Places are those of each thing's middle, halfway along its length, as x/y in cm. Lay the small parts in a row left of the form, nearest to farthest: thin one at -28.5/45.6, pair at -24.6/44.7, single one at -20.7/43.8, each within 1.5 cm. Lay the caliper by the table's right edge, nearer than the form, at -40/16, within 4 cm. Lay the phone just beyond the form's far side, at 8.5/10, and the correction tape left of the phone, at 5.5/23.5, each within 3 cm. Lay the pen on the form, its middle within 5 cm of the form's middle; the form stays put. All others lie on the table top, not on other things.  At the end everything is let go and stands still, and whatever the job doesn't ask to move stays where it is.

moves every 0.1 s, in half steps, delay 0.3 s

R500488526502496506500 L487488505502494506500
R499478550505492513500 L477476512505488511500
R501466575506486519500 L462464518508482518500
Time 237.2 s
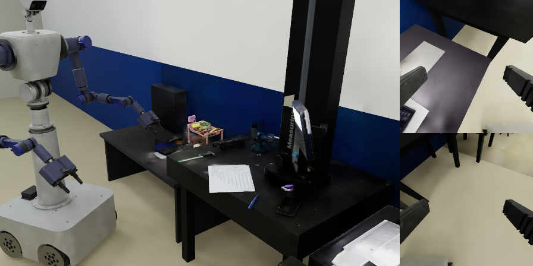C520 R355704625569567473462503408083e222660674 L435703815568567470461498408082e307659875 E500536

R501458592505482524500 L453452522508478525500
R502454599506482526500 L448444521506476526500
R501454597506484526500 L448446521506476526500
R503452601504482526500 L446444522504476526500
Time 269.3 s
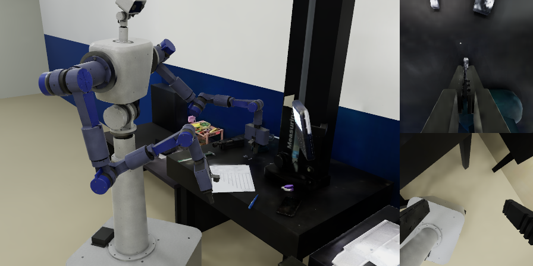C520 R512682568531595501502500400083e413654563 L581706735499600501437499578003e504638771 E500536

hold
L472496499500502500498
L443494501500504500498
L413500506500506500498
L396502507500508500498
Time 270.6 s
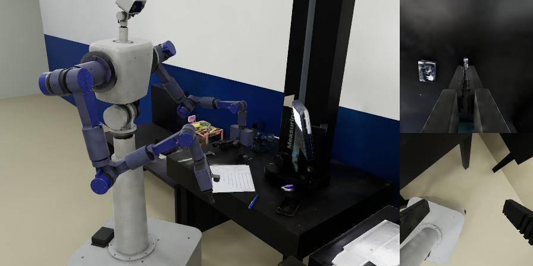C520 R512682568531595501502500400083e413654563 L560709736500600500441500580005e487644782 E500536

hold
hold
hold
hold
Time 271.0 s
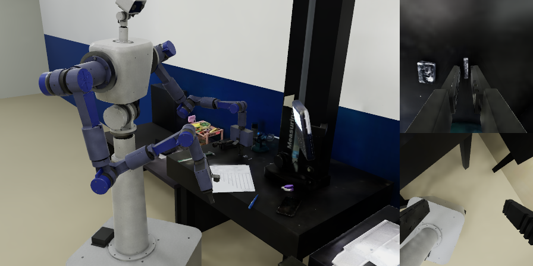C520 R512682568531595501502500400083e413654563 L560709736500600500441500581011e487644782 E500536

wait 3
L497472499500498500500
L497444499500496500500
L482442498500468500539
L465444497499440503539
L452466496497424503527
L447486495496416501510
L443494495496416501500
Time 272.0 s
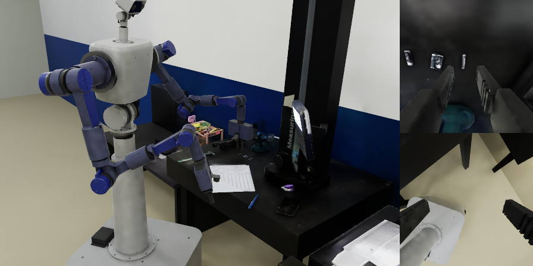C520 R512682568531595501502500400083e413654563 L557699736499600500428499569032e486645782 E500536

L442494493494414502500
L445496494496416501500
L443496495496414499500
L445494494495414498500
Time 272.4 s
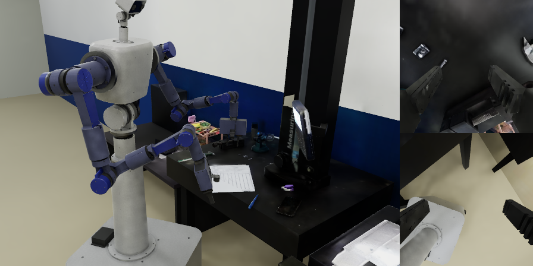C520 R512682568531595501502500400083e413654563 L546695735499600497401500511050e475651777 E500536

L441496495496414499500
L440496493496414499500
L442496493497414497500
L443496495499414496500
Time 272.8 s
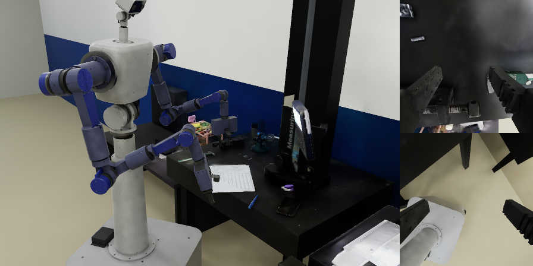C520 R512682568531595501502500400083e413654563 L535694734504600494415500447050e459657768 E500536

L443496495499414496500
L443496495499414496500
L442496491499416496500
L445498494499418496500
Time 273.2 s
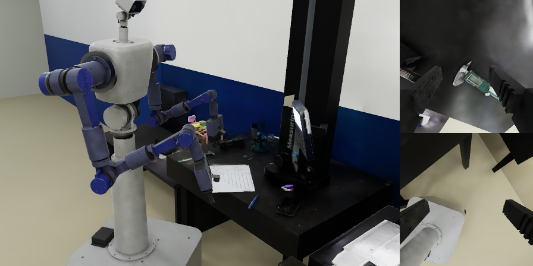C520 R512682568531595501502500400083e413654563 L523693733510599497467501406050e441659754 E500536

L447500495501420496500
L464512496501448497500
L482524498500474500500
L492514501500488500500
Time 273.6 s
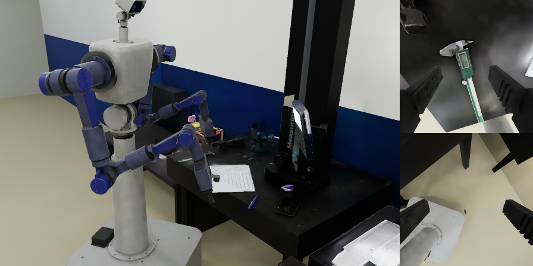C520 R512682568531595501502500400083e413654563 L512692732513599505531500405050e425657739 E500536

L496504499
hold
hold
hold
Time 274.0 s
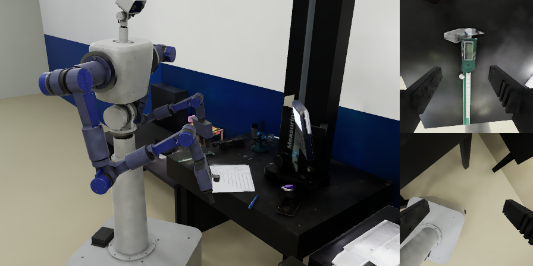C520 R512682568531595501502500400083e413654563 L508694732513599508549500413050e418654733 E500536

L502526499
L503552497500504500500
L502560499
L503558503
L503542503
L501524502
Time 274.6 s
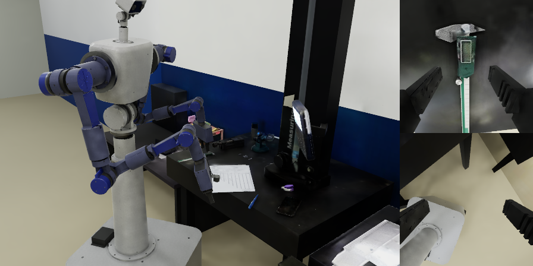C520 R512682568531595501502500400083e413654563 L509701731513599507547500412050e416653733 E500536

L501510502500500500466
L500502500500500500466e503502509
L500500500500500500479
L501502502501500502491
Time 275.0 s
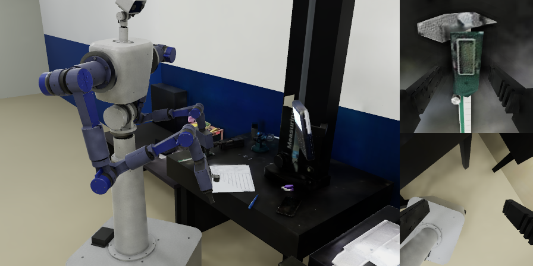C520 R512682568531595501502500400083e413654563 L509709731513599507547500412044e415653735 E500536

L500500500500500500492
L500500500500500500492
L500486500
L500472500
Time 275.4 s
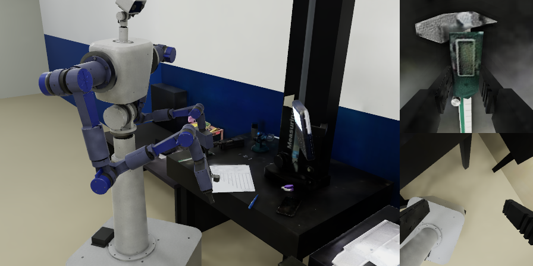C520 R512682568531595501502500400083e413654563 L509709732513599507547500412025e415653736 E500536

L500468500
L500468500
L500482500
L502494499
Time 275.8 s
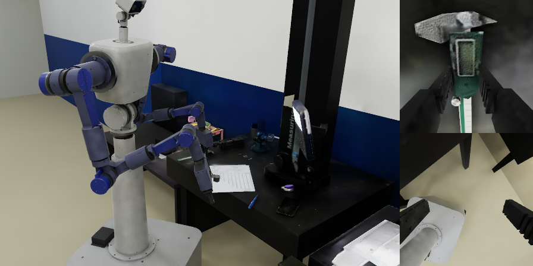C520 R512682568531595501502500400083e413654563 L509706732512599508548501412025e415653736 E500536

hold
hold
hold
hold
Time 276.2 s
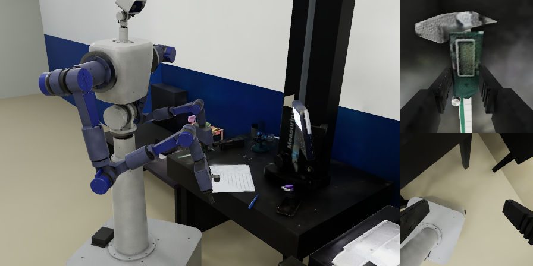C520 R512682568531595501502500400083e413654563 L509703732512599508548501412025e416654736 E500536

L494500483500518500490
L487498464500534500490
L481498447498550501490
L475498437500562500490
L475500435500564500490
L475500435500564500490
L475498435500564500490
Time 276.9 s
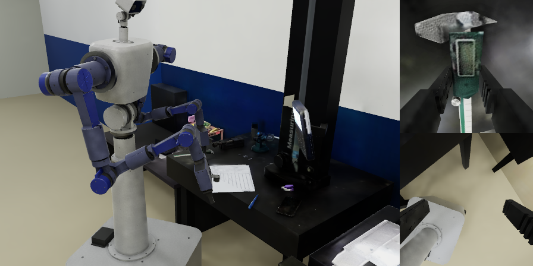C520 R512682568531595501502500400083e413654563 L506702723514599503519500402025e415653740 E500536

L474498433500564500490
L477498434500562500490
L477498434500564500490
L477504436500562500490
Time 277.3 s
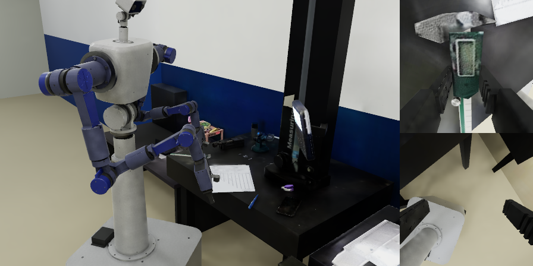C520 R512682568531595501502500400083e413654563 L501702708514599496470500405025e415654747 E500536

L477508436500562500490
L485524459500540500490
L495538480500518500490
L498532494500508500490
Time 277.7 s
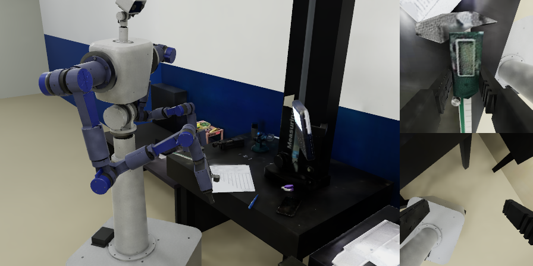C520 R512682568531595501502500400083e413654563 L496702694510599489429500430025e421655751 E500536

L500522500
L500510500500500500514
L500502500500500500514
L500500500500500500508
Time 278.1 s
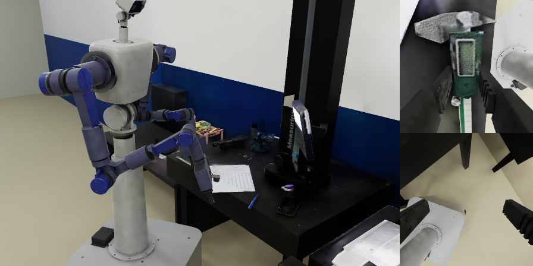C520 R512682568531595501502500400083e413654563 L494708689508599488419500441025e424656753 E500536

hold
hold
hold
hold
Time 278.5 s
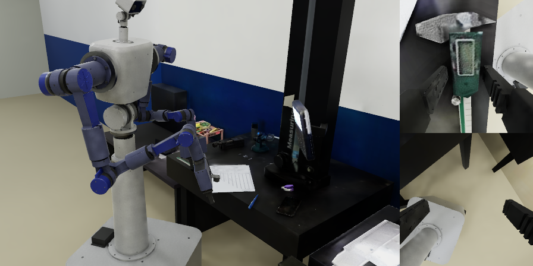C520 R512682568531595501502500400083e413654563 L494709689508599488419500441037e424656753 E500536

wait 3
L500474500
L498450501
L483426506
L467410509
L461428510
L459452510
L475476507
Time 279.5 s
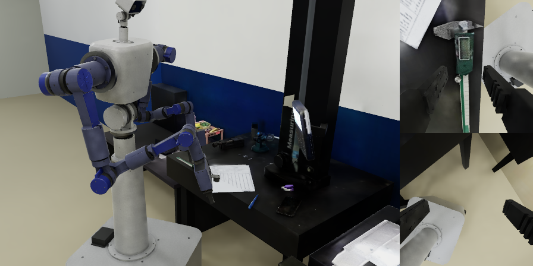C520 R512682568531595501502500400083e413654563 L492697691508599488419500441037e424656752 E500536

L494494500
hold
hold
hold
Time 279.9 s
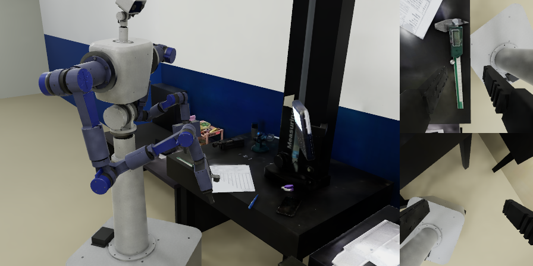C520 R512682568531595501502500400083e413654563 L486687692509599488419500441037e420655751 E500536

B501498506
B501496511
B501495516
B501494519
B502494520
B502493521
B502493521
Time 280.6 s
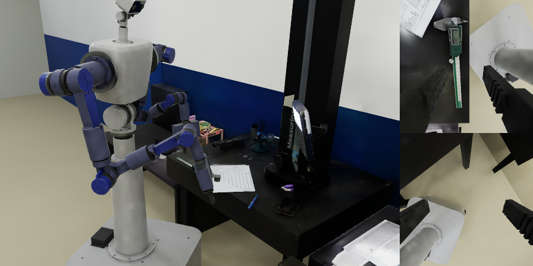C520 R513682568531595501503500400083e415654562 L485687692509599488420500440037e419655750 E500536

B502493521
B502493521
B502493521
B502493521
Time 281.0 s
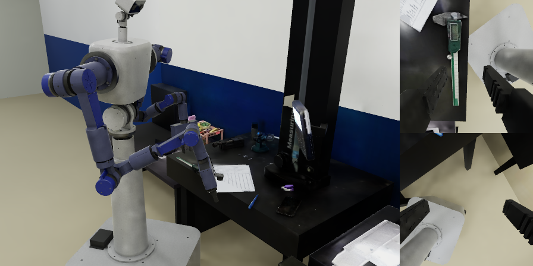C520 R516682571530595502507500400083e418654560 L483687693509599488422500437037e415655748 E500536

B502494522
B502494522
B502494521
B502493521
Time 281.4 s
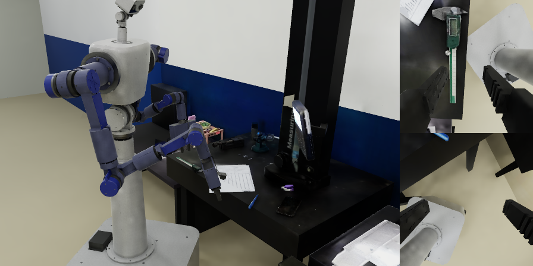C520 R519682573530595503511500401083e421654559 L482687694510599489425500434037e411655747 E500536

B502493521
B502493521
B502493521
B502493521
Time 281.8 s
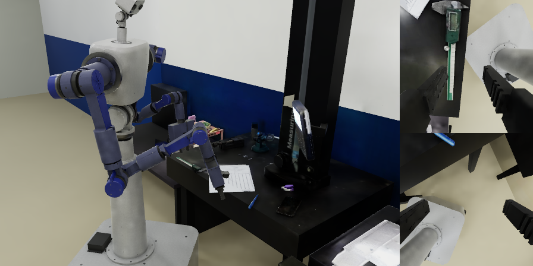C520 R522682576530595505515500401083e425654557 L480687695510599489428500431037e407655745 E500536

B502493521
B502493521
B502493521
B502493521
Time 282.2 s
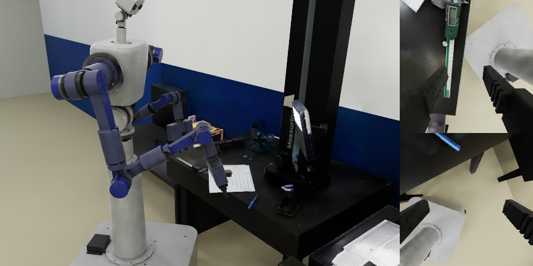C520 R525682578530595506519500402083e429654556 L478687696511599490431500428037e403655742 E500536

B502493521
B502493521
B502493522
B502493522
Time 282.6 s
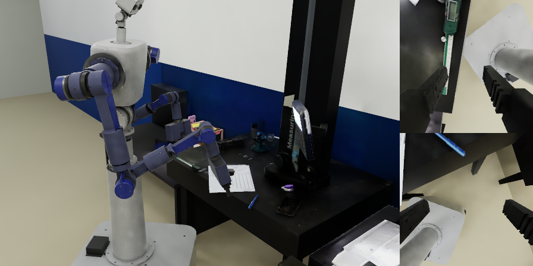C520 R528682581530595507523500403083e432654555 L476687697511599490433500425037e399655740 E500536

B502493522
B502493521
B502493521
B502493521
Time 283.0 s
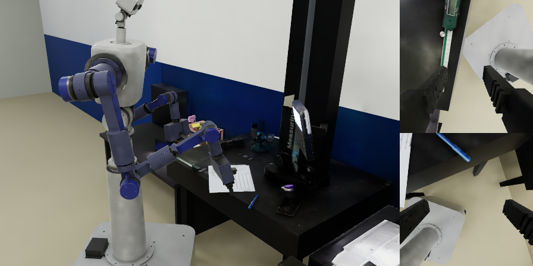C520 R530682584529595508527500404083e436654554 L474687697511599491437500423037e395655737 E500536

B502493521
B502493521
B502494521
B502494521
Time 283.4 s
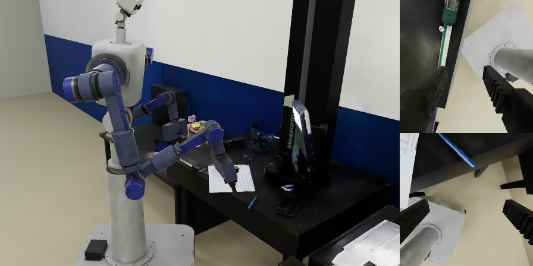C520 R533682586529595510531500405083e440654553 L472687698512599491440500420037e392655735 E500536

B502493521
B501493521
B501493521
B502493521
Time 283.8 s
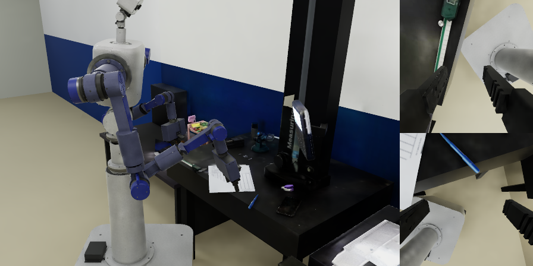C520 R535682589529595511534500406083e443654552 L470687698512599491443500418037e389655732 E500536

B502493521
B502493521
B502493521
B502493521
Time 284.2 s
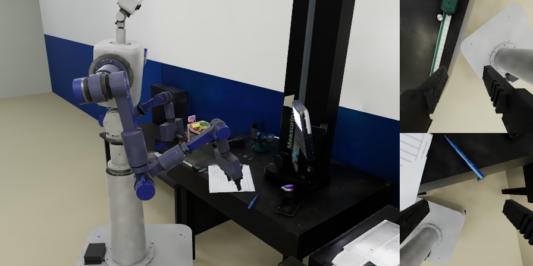C520 R538682593528595512538500408083e448654552 L468687699512599492446500416037e385655729 E500536

B502493521
B502493521
B501493521
B501493521
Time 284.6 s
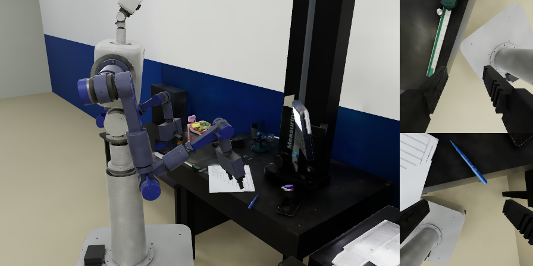C520 R540682596528595513542500409083e451654551 L466687699513599493450500414037e382655726 E500536

B501493521
B502493522
B502493521
B502493522
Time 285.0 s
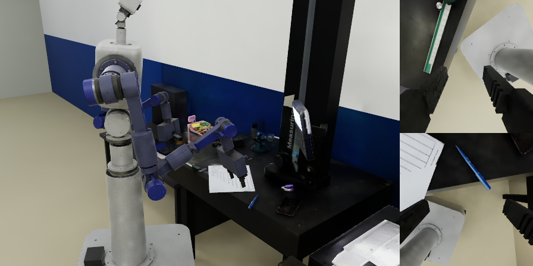C520 R541682599527595514545500411083e455654551 L464687699513599493453500412037e379655723 E500536

B502493521
B502493521
B502493521
B501493521
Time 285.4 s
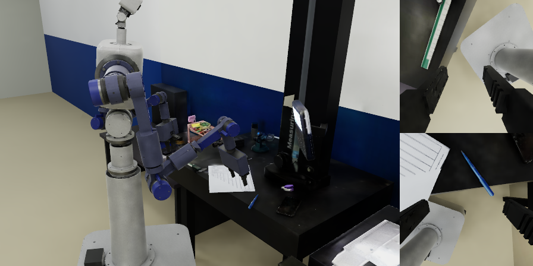C520 R544682602527595515549500413083e459654551 L461687699513599494457500410037e376655720 E500536

B501493521
B501493521
B502493521
B502493521
